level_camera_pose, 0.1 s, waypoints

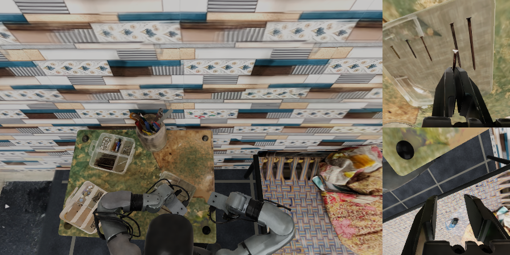R 137 1046 148, -1 100 -2, 47 2 88, 35. L -101 1106 200, 0 100 0, -70 0 -71, 2. Camera 1142, -1 90 44, 100 1 0
R534762287499600498547502588035 L475776300500600500430500429002

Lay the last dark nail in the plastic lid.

R534762287500600499547501588035 L479778300500600500440500420000
